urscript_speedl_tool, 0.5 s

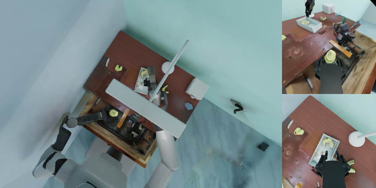R 57 1125 162, -8 85 52, 99 0 16, 34. L -196 1167 -64, 83 52 20, 24 -3 -97, 49. Camera 1199, 0 100 6, 100 0 0

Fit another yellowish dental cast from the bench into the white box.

speedl(in_tool([-0.043, 0.053, -0.022, -0.02, -0.11, 0.06]), a=5) # right
rq_move(135) # right
speedl(in_tool([0.095, -0.089, 0.064, 0.09, 0.10, -0.01]), a=5) # left
rq_move(126) # left
